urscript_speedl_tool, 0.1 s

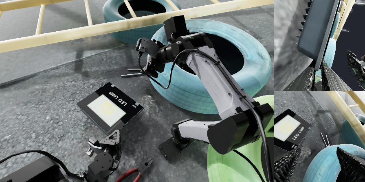R 37 436 475, -58 69 44, 27 -35 90, 94. L -85 636 243, 21 26 94, -12 -95 29, 14. Camera 709, 0 80 60, 100 0 0

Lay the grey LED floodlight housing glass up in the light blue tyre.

speedl(in_tool([0.024, -0.070, 0.049, -0.01, 0.45, -0.94]), a=5) # right
rq_move(0) # right
speedl(in_tool([0.046, 0.095, 0.020, -0.02, -0.05, -0.22]), a=5) # left
rq_move(254) # left
